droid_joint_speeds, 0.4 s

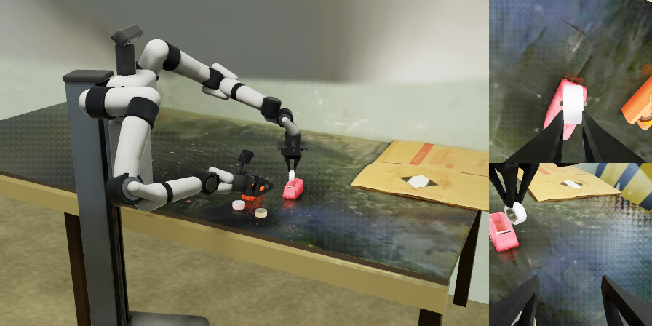R joints -3 47 -48 -128 17 10 19, 427 9 135, 81 55 -22, 58 -80 14, 53. L joints -52 40 -56 -94 -19 45 -77, 504 185 129, 0 1 -100, -100 -9 0, 16. Camera 552 -1685 830, -11 93 -34, 99 12 0

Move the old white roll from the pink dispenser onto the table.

[0.34, -0.46, 0.21, 0.21, -0.32, -0.17, -0.09, 0.40, -0.08, -0.38, -0.09, 0.00, 0.01, 0.83, -0.01, 1.00]
